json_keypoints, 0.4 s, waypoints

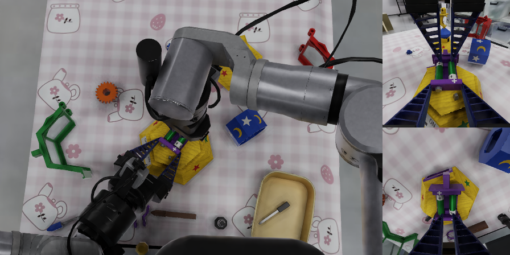R 342 46 101, -4 3 -100, -56 -83 0, 18. L 312 68 64, 78 -56 -28, -59 -81 0, 52. Camera 162 15 968, 21 1 -98, 3 -100 0
{"right": {"points": [346.4, 42.8, 220.8, 352.7, 61.5, 100.9, 331.5, 30.5, 100.9]}, "left": {"points": [218.7, 135.7, 97.2, 291.1, 39.1, 63.6, 333.2, 97.4, 63.7]}}

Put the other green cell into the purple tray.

{"right": {"points": [346.5, 44.0, 223.1, 352.6, 62.7, 103.3, 331.8, 32.3, 103.2]}, "left": {"points": [218.7, 135.7, 97.2, 287.8, 34.6, 63.7, 336.4, 101.7, 63.7]}}
